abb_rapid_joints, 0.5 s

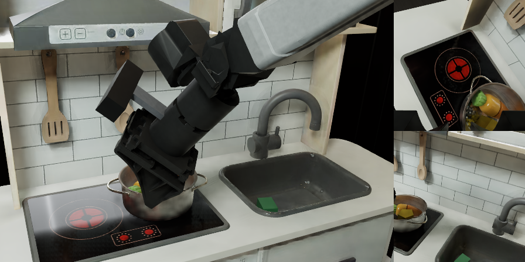R joints 21 99 62 -15 -13 -38, 386 161 65, 48 43 -77, 83 -51 23, 33. Camera -120 342 384, 83 -40 -38, -42 -91 4
MoveAbsJ [20.8,99.0,62.2,-15.1,-13.4,-37.8], vmax, fine, tool0;
g_MoveTo 32.6;

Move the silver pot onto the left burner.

MoveAbsJ [20.8,104.3,64.7,-15.1,-13.7,-38.2], vmax, fine, tool0;
g_MoveTo 32.2;
